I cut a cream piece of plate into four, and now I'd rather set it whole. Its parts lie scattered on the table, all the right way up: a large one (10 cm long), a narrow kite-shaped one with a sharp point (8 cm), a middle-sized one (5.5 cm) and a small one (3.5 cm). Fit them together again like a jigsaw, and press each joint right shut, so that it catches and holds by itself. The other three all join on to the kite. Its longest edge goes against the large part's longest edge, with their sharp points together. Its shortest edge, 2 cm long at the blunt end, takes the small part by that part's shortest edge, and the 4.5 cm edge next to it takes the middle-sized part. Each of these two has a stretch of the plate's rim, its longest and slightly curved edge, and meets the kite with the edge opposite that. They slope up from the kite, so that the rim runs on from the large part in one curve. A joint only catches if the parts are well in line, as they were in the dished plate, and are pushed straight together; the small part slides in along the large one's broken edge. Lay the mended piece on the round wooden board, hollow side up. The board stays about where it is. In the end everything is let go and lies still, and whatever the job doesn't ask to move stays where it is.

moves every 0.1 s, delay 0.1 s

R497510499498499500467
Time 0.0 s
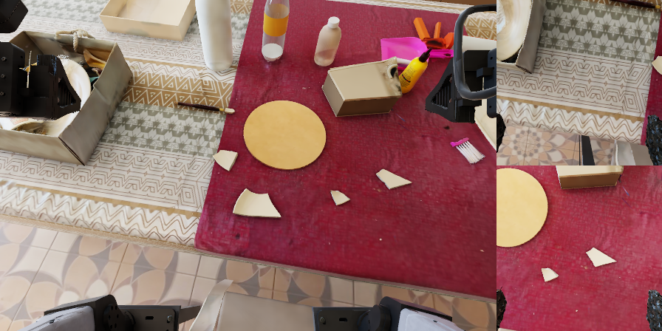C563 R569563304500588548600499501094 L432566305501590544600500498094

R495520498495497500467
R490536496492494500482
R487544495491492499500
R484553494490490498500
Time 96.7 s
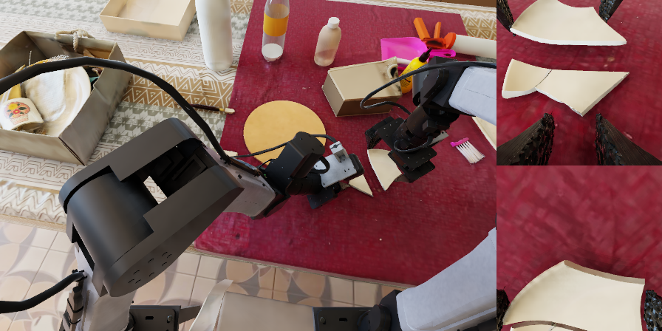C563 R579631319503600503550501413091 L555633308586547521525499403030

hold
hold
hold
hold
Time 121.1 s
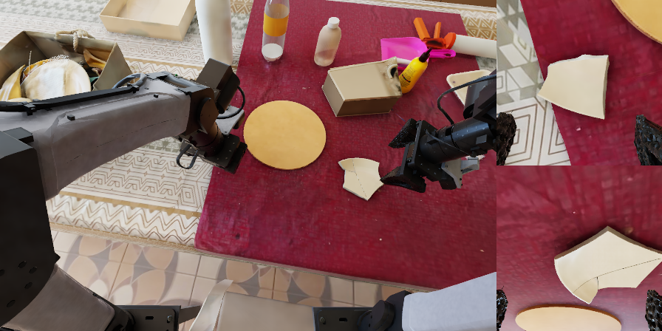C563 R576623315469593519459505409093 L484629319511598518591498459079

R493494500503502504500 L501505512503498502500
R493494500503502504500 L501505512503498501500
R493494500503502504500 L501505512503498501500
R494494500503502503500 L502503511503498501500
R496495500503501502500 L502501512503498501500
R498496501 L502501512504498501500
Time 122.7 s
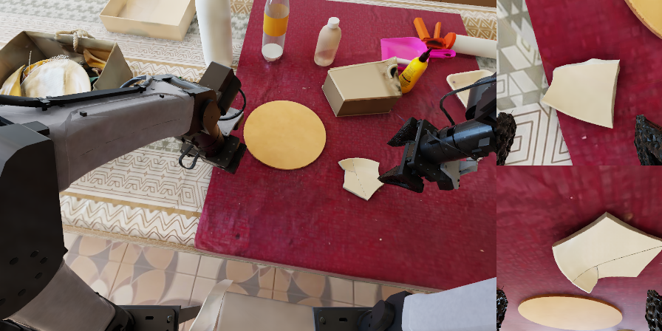C563 R575622315466591523458507410093 L483632320508598518592500460079

L504495507
L503496507
L503496506
L503496506
L503496506
L503496506
L503496506
L503496506
L503496506
L503497505
L502499503
hold
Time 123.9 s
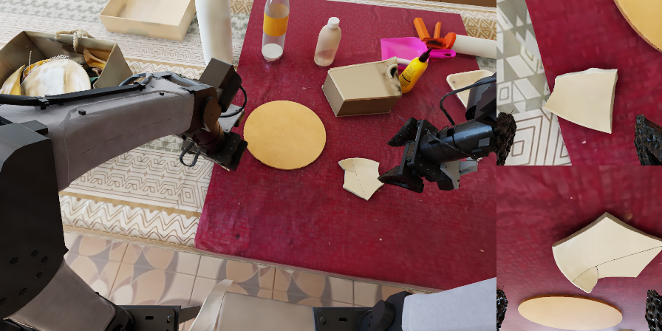C563 R575622315466591523458507410093 L484630322509598520592500461079

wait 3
L501505502
L502510503
L502513503
L502513502
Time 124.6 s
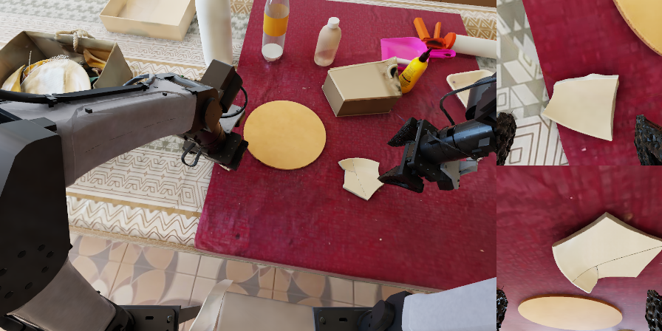C563 R575622315466591523458507410093 L484633323509598520592500461079

L501509501
L499506499
L498504497
L498504496
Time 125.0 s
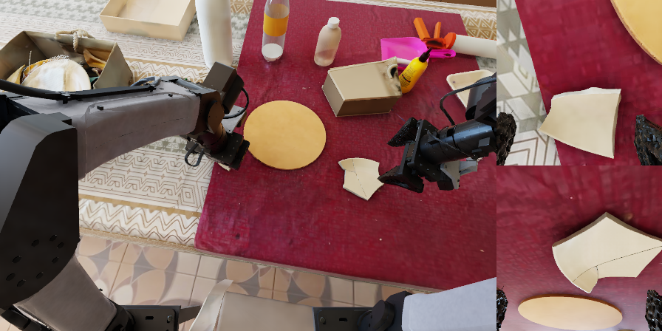C563 R575622315466591523458507410093 L485634324509597521592500461079

L498504495
L498504495
L498504495
L498504495
L498504495
L497504495
L497504495
L497504495
L498504495
L498504495
L498504495
L498504495
L498504495
L498504496
L498502497
L499501498
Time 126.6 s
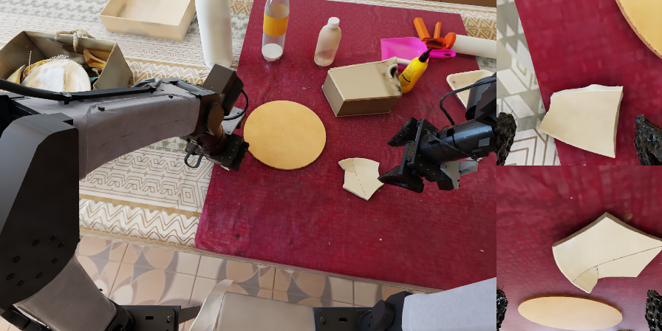C563 R575622315466591523458507410093 L485635324509597521592500461079

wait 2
L500502499
L500504499
L499506497
L498507495498500501500
L499505496
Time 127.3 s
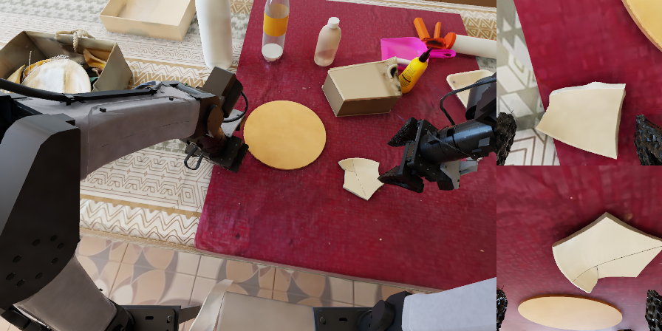C563 R575622315466591523458507410093 L484636323509597521592500461079

L498505495
L498505495
L498505496
L499504497
L500502499499500500500
L500502498499500500494
L500502498499500500494
L500502498499500500488
L500502498499500500488
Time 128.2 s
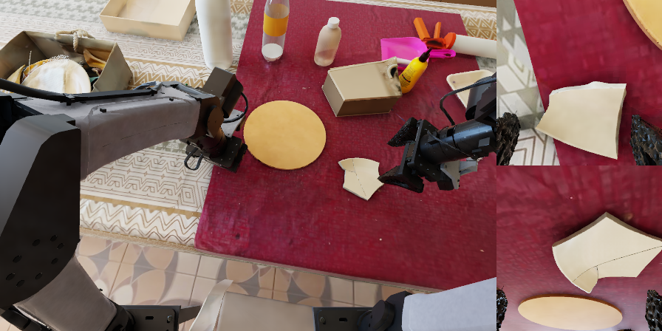C563 R575622315466591523458507410093 L484636323509597521592500461072

L500502498499500500488
L500502498499500500488
L500502498499500500488
L501502498499500500488
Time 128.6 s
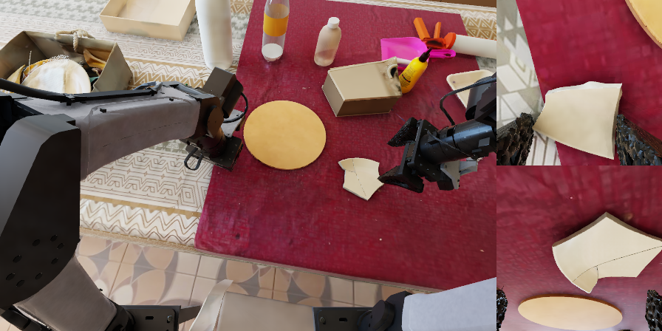C563 R575622315466591523458507410093 L484636323508597521592500461053

L501502498499500500488
L501502498499500500488
L501502498499500500494
L501502498499500500494
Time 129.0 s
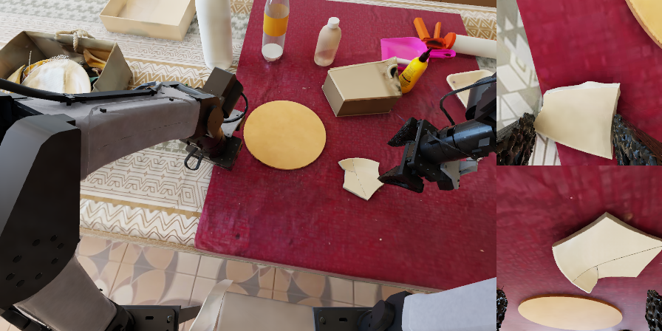C563 R575622315466591523458507410093 L484636323508597521592500462052

L501502498499501500494
L501502498499501500504
L501502498
L500502498
L500502498
L500502498
L500502499
L500502499
L500502499
L500502499
L500502499
L500502499
L500502499
L500491499
L500480499
L513469496500509500500
L527458494501517500500
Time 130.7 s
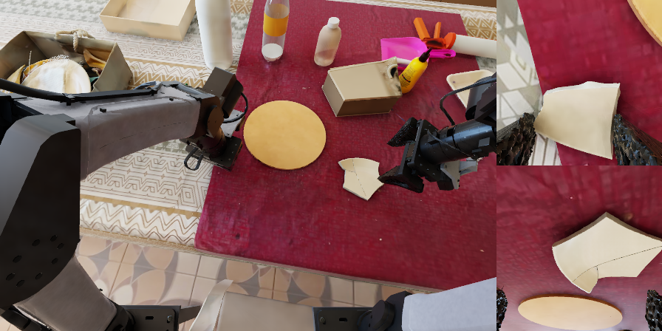C563 R575622315466591523458507410093 L484635322508598520592501461052

L549461491502531499500
L562469486502540498500
L567481481500546498500
L567489479499548500500
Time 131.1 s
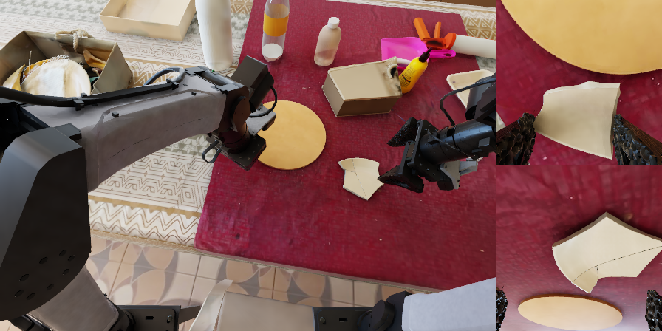C563 R575622315466591523458507410093 L499628320513597519577502436052

L563491480499547500500
L561487482500546498500
L556485483500543498500
L552485484499540498500
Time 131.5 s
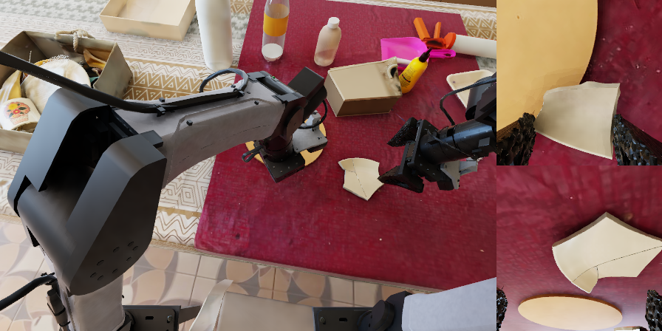C563 R575622315466591523458507410093 L523629314519598509535502406052

L545487484499536498500
L540489483498533498500
L527496485498526499500
L520502489498520499500
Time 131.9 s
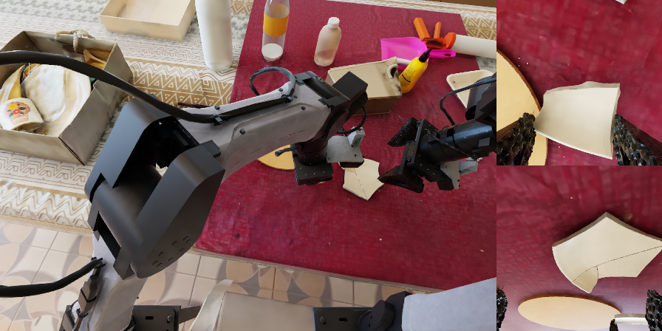C563 R575622315466591523458507410093 L537630311521598503503502400052

L509506492498513499500
L505506495498507498500
L505498498499504497500
L505494498499503496500
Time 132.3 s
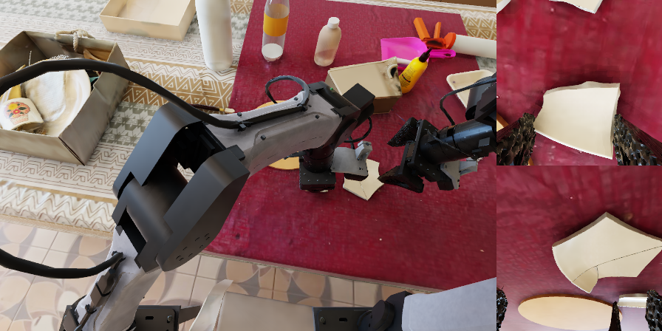C563 R575622315466591523458507410093 L538635309519598500495501400052

L505493498499503496500
L505493498499502496500
L505493498499502496500
L505492499499502497500
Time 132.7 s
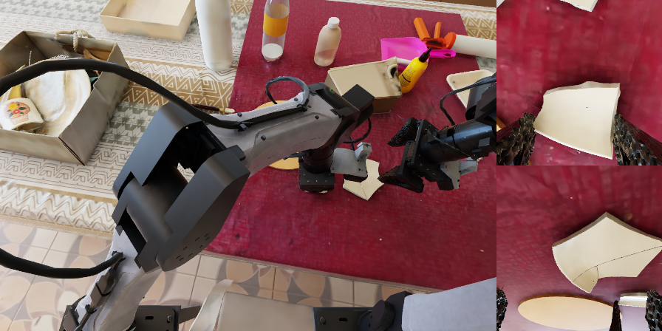C563 R575622315466591523458507410093 L538635308519598499494500400052

L505492499499502497500
L505492499499502496500
L505491499500502496500
L505491499500501496500
L505491499500501496500
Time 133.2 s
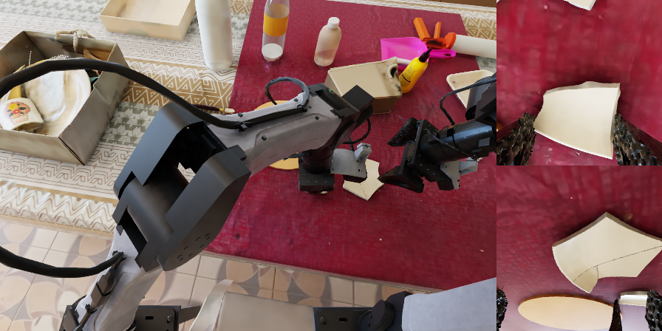C563 R575622315466591523458507410093 L538636308519598499493500400052

L505490500500501496500
L505489499500501496500
L505489499500501496500
L505490499500501496500
L505489499500501496500
L505489499500501496500
L505489499500501496500
L505489499500501496500
L505489499500501496500
L504490499500501497500
L504490500500501497500
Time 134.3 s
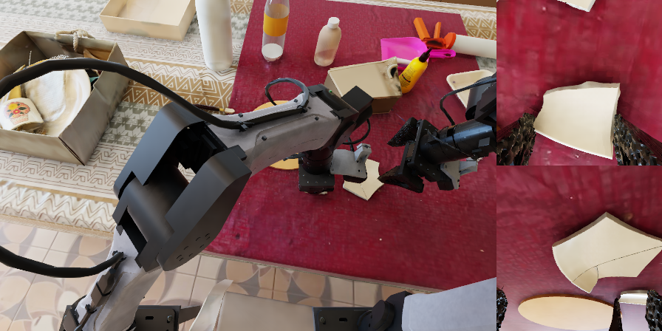C563 R575622315466591523458507410093 L538636308519598498493500400052

L503490501
L503490501
L503490501
L502490501
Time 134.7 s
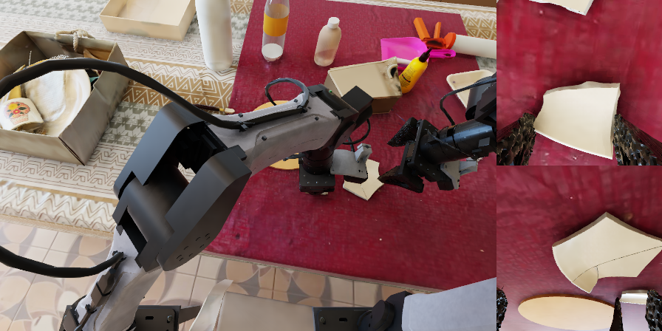C563 R575622315466591523458507410093 L538636308520598498493499400052

L502490502
L502491502
L502493502
L502496502
L502498502
L502500502
L501501501
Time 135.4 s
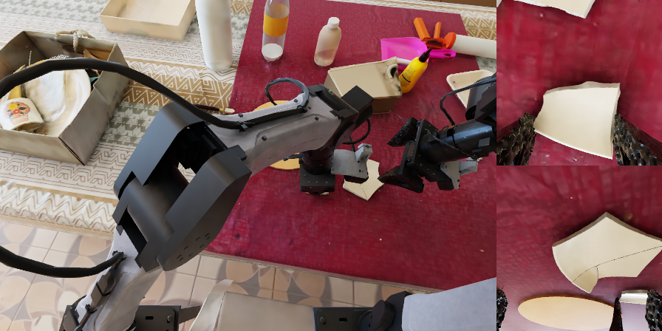C563 R575622315466591523458507410093 L539636308521598498493499400052

L500502501
L500503501
L499504500
L499504500
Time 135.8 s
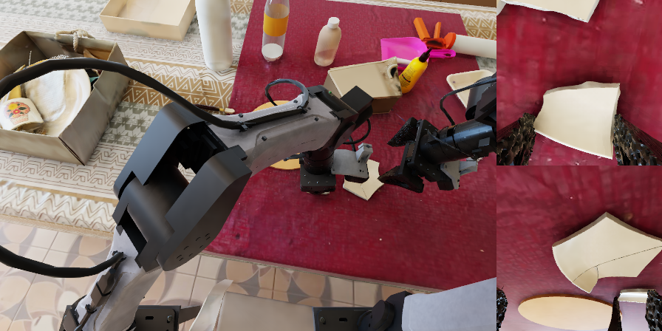C563 R575622315466591523458507410093 L539636308522598498492500400052

L498504500
L498504500
L498503500
L498503500500500501516
L498503500500500501516
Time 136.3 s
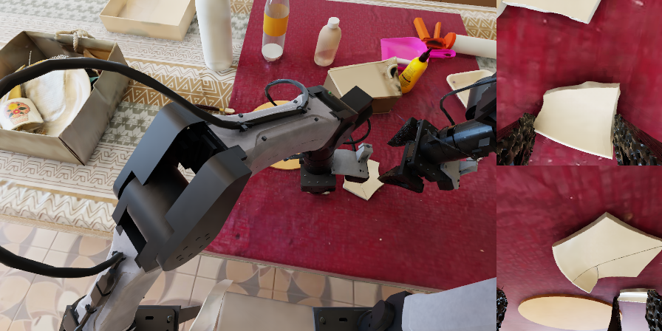C563 R575622315466591523458507410093 L539636308522598498492500400055

L498503500500500501510
L498503500
L498503500
L498503500
L498503500
L498503500
L498503500
L498503500
L498503500
L498503500
L498502500
L498502500
L498502500
L498502500
L498502500
L498502500
L498502499
R490501500 L498492499
R481503500500501500500 L499481499
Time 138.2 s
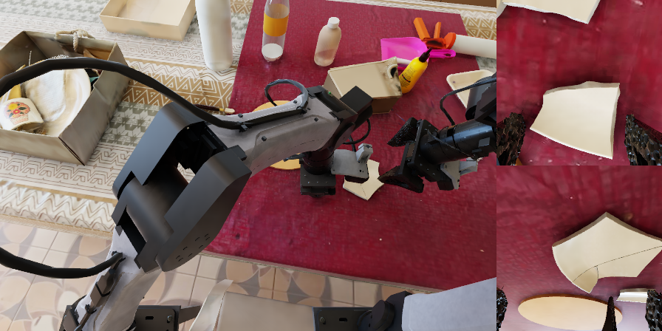C563 R574622315466591523458507410093 L539636308522597499492500400067

R471504501 L496466498499497494500
R466504504501502499500 L495451497499494488500
R471506506502503498500 L491453493500488475500
R477510507502504498500 L492458495502482463500
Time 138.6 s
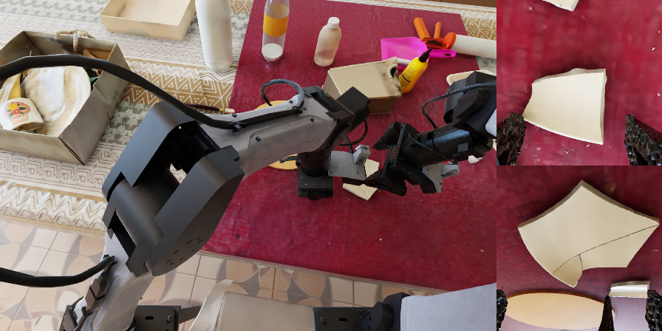C563 R564624313464591521458504409093 L535633304525597496494498400067

R489513507502504498500 L496468499504479456494
R496515507502503497500 L508472507507479453494
R501510507502502497500 L520468514511481452488
R502507506502501497500 L523463516513482453488
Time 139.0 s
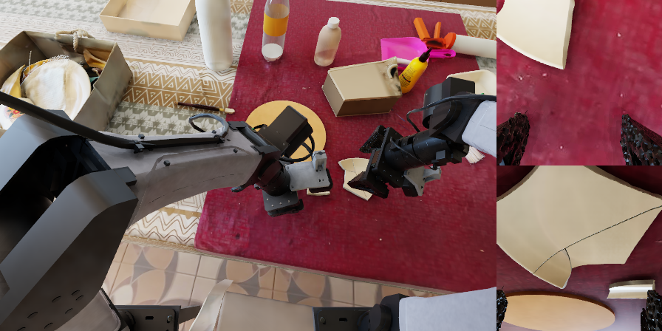C563 R560627314464591522456505411093 L525635298549587503513496401060

R502504505501500497500 L521460516514484456488
R501505503 L518461515513486460488
R501505502 L516466514512488465488
R501505502 L514471514511490469488
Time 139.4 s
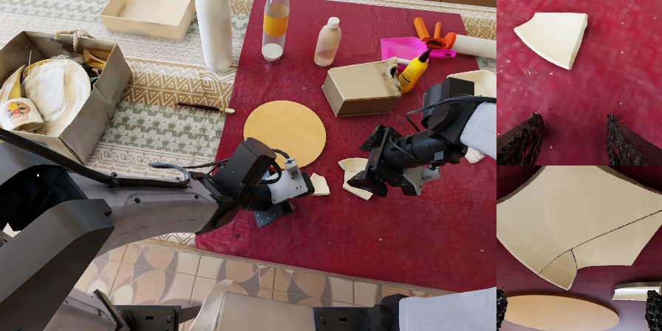C563 R561627315465591524455506411093 L524635297572567520528498404041

R501505501 L514477514509493476488
R501505502 L515483516508496481488
R501505501 L514483515506497486492
R501505501 L512483512504498490500
